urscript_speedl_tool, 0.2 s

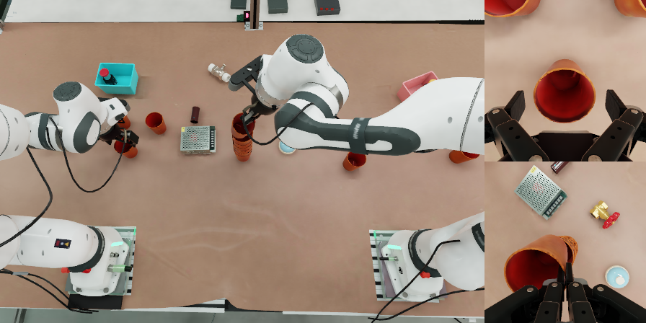R 17 776 402, -28 95 10, 71 14 69, 5. L -451 980 405, 0 100 1, 99 0 -12, 88. Camera 1061, -1 95 32, 100 1 0

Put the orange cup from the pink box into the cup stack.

speedl(in_tool([-0.009, 0.005, 0.013, 0.00, 0.00, 0.00]), a=5) # right
rq_move(255) # right
speedl(in_tool([-0.001, 0.001, 0.020, 0.00, 0.00, 0.00]), a=5) # left
rq_move(0) # left
